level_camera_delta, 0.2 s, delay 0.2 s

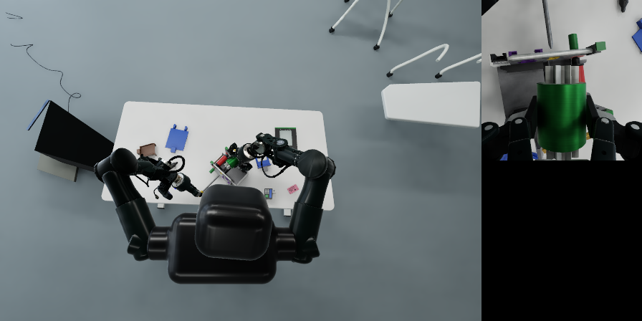R -25 1093 354, -46 89 0, -59 -31 74, 49. L -192 1188 219, 48 85 -21, -63 50 59, 16. Camera 1283, 1 95 31, 100 -1 0

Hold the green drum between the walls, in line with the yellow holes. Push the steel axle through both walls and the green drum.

R477515504503487502458 L500500500500500500484
